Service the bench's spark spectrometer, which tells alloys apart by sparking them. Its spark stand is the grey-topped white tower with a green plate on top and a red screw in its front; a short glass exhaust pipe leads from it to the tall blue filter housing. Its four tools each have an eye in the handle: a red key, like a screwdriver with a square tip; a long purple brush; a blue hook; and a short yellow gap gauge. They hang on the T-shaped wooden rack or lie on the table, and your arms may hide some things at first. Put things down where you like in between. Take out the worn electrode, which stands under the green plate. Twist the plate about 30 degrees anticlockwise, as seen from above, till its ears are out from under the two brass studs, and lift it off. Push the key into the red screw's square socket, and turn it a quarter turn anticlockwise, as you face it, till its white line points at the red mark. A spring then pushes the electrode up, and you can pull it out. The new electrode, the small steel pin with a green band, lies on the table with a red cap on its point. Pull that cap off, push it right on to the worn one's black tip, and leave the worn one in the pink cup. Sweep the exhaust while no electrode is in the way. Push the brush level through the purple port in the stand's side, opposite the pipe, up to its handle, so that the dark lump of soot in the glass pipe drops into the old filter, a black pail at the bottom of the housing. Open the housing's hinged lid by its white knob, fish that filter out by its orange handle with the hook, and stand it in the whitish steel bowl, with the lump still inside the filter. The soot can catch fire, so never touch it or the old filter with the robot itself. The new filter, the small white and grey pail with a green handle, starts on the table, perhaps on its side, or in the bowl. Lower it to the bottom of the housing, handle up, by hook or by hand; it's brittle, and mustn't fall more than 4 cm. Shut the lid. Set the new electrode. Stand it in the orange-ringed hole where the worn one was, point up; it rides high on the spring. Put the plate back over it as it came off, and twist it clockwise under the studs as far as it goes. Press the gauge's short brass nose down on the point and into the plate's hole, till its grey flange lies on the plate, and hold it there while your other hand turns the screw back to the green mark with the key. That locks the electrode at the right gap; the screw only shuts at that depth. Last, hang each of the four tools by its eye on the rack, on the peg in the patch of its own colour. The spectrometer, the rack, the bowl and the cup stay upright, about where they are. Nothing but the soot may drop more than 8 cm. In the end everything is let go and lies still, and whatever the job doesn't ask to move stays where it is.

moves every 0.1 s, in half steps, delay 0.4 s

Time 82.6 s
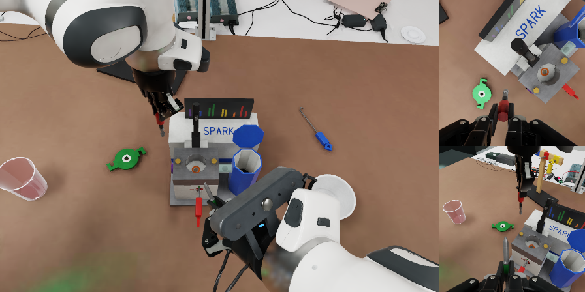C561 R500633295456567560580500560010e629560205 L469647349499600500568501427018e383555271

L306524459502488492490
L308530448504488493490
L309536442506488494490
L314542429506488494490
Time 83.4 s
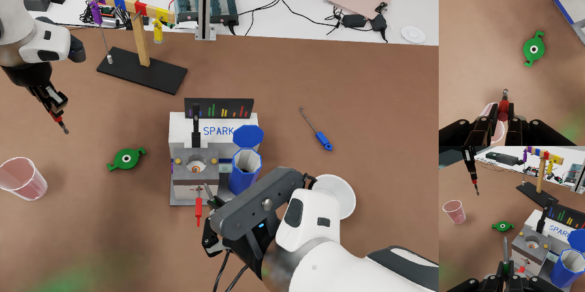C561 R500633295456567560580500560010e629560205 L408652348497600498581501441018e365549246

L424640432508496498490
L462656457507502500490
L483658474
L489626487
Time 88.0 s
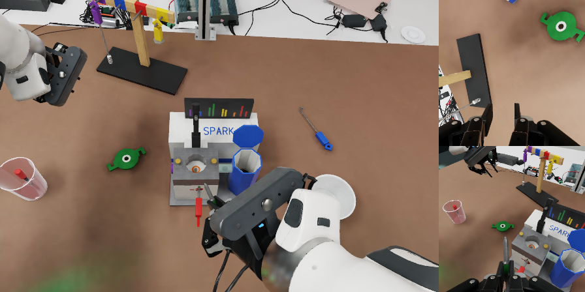C561 R500633294456567560580500560010e629560205 L416657379517588544454547425032e367550259

L500478655549574547500
L491482654550570550500
L482486654549568551500
L475490638544558548500
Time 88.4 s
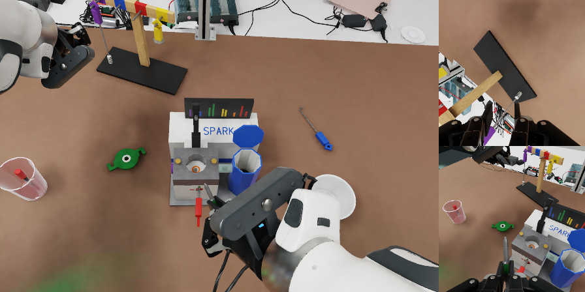C561 R500633294456567560580500560010e629560205 L421652401522579557417545468032e372554273

L474492624541552545500
L473492598533538535500
L477492575525530528500
L479490552519522523500
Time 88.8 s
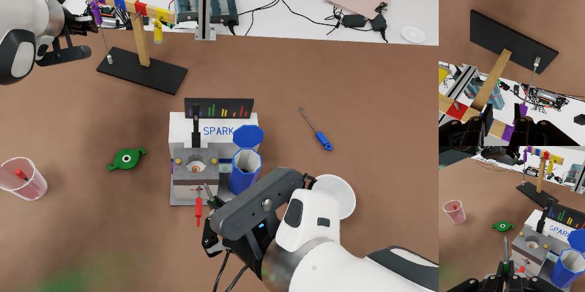C561 R500633294456567560580500560010e629560205 L420651419524572565404528505032e374559284

L480488539517516519500
L481486528512512512500
L483486520509508508500e488508512
L484486516509504505500
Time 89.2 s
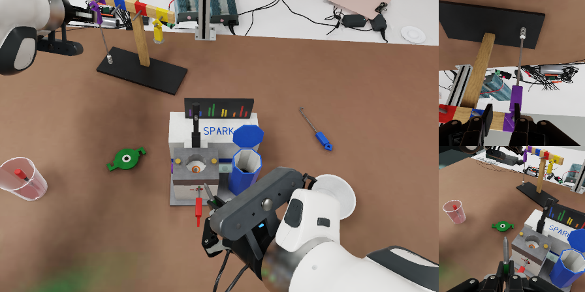C561 R500633294456567560580500560010e629560205 L417653432525566571404507527032e372565295

L485486514507502504500
L487488514505502503500
L488488512
L488488512
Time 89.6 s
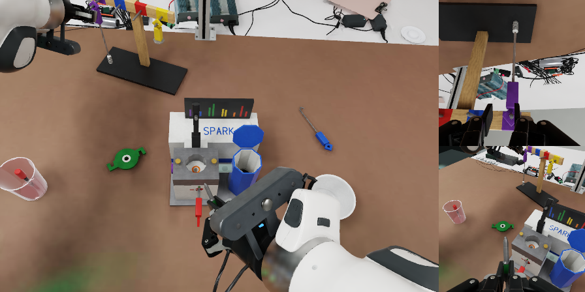C561 R500633294456567560580500560010e629560205 L416652434525565572405502532032e372566297

L488488512
L488488512
L488488512
L488490512
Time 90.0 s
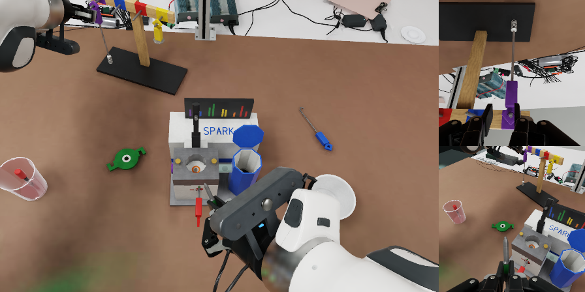C561 R500633294456567560580500560010e629560205 L416652434525565572405502532032e372566297

L488490512
L487490511
L487492511
L488494509
L488494509
L488494509
L488494509
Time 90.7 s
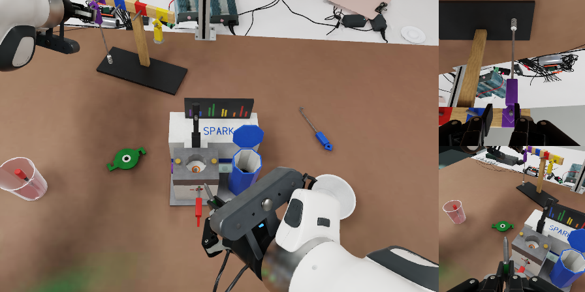C561 R500633294456567560580500560010e629560205 L416651435525565572405501532032e372566297

L488494509
L488494509
L488494509
L489496507
L493496505
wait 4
L508522514503500499516
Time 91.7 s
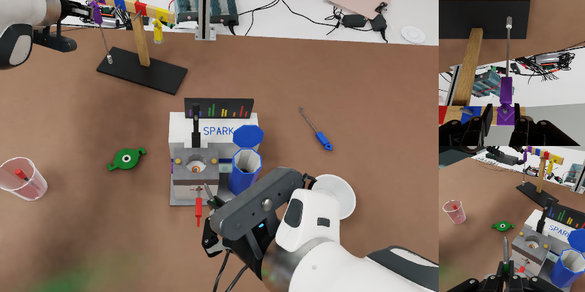C561 R500633294456567560580500560010e629560205 L414651436525564573405500532032e371566297

L511540525503498499516
L512548530503498499515
L515548534
L515538534
L510528534502494497500
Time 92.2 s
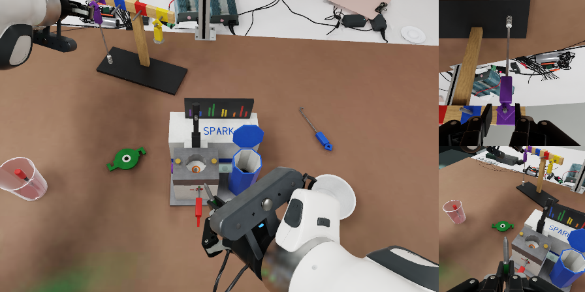C561 R500633294456567560580500560010e629560205 L414652436525564573405500532046e372568298

L507516527502494497500
L505510524501494498500
L507508520499494497500
L505508519499494497500
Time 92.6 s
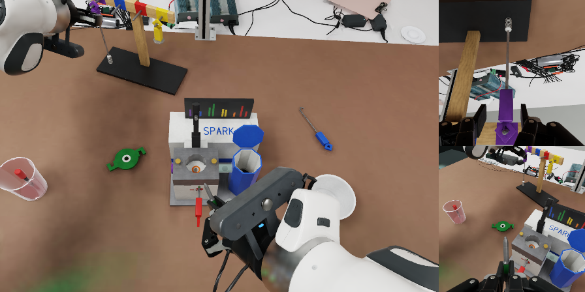C561 R500633294456567560580500560010e629560205 L416659440525563573406499533048e374572303

L504510516498494496500
L503510515498494496500
L502506508497496498500
L501504503
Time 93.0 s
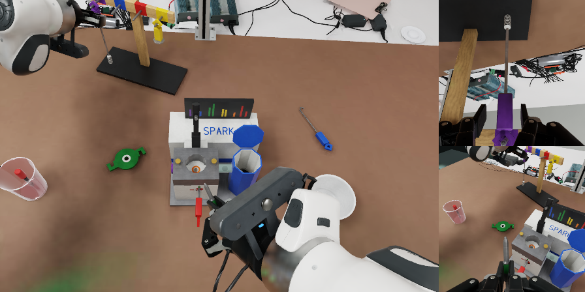C561 R500633294456567560580500560010e629560205 L417661443525563574406499533048e376575306

hold
hold
hold
hold
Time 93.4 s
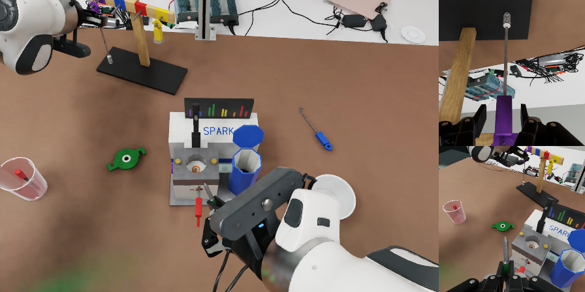C561 R500633294456567560580500560010e629560205 L418663445525562574406499533048e376577307

L500498500497498498460
L500498500497498501460
L498496499497500501460
L497498498499500502471
L499498497499500502479
L499498497500500500479
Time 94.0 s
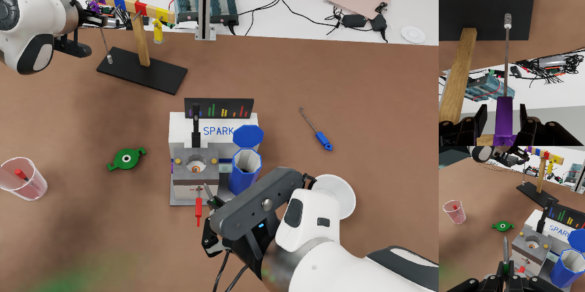C561 R500633294456567560580500560010e629560205 L418663445525563573405500533029e376577307

L499498497500500500479
hold
hold
hold
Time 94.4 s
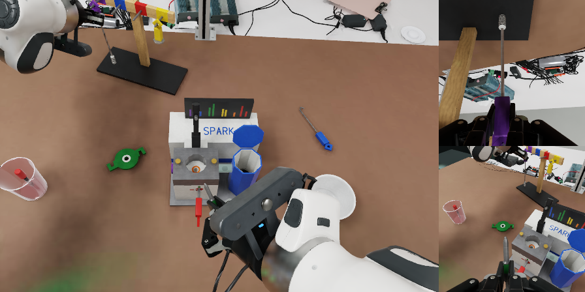C561 R500633294456567560580500560010e629560205 L418663445525563573405500532021e376577307

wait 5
L495494481
L491490464500500500490
L486490453
L483490442
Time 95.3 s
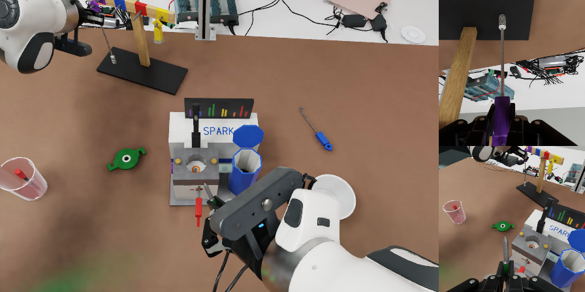C561 R500633294456567560580500560010e629560205 L418663445525563573405500532021e376577307

L479484421498498499490
L477480404496496495490
L492470394482488487490
L507460388468480479490e456426417
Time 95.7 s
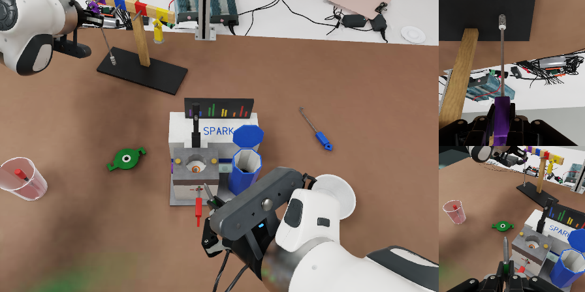C561 R500633294456567560580500560010e629560205 L417663442526563573405501532021e376575305

L520450389458474473490
L524442391456472472490
L518442390452468475490
L514452388449464477490e462446411
